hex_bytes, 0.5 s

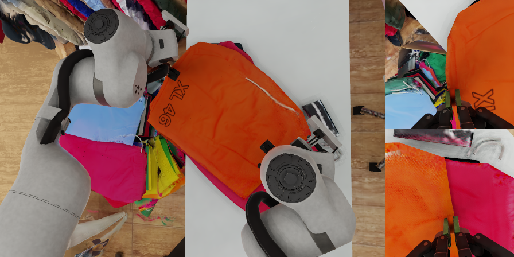R 30 774 -51, 1 100 1, 70 0 -71, 9. L -282 774 201, 0 100 0, 82 0 -57, 9. Camera 1055, -26 96 4, 97 26 0

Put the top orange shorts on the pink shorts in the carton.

7D665034D800800800FE97D59BB351805806800FF3
